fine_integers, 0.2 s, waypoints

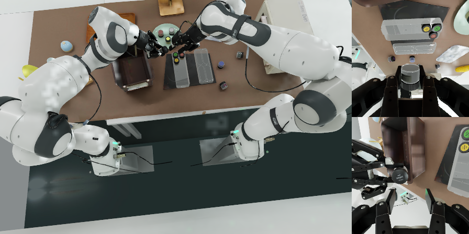R 359 -38 258, -6 71 -71, 6 -70 -71, 57. L 377 26 235, 2 -65 -76, 100 0 3, 33. Camera -209 7 1086, 28 -2 -96, -10 -99 -1
35913,-3828,25845,-23531,-972,451,5672,37711,2608,23526,18119,17905,-6436,3263

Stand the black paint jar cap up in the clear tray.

35913,-3820,25846,-23541,-989,471,5692,35775,-768,23656,17289,18405,-6410,0
